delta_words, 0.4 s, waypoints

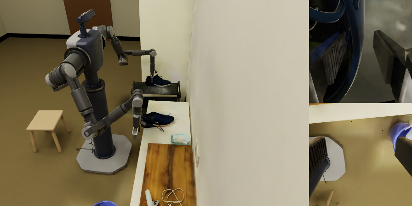R -117 1068 1115, -7 100 2, -17 1 -98, 74. L -24 1315 2246, -1 99 -11, -11 -11 -99, 32. Camera 1331, 0 59 81, 100 0 0

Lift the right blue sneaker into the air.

R right 0 L right 6 up 87 near 16 tipaway 1 ccw 2 tipleft 1 open 2
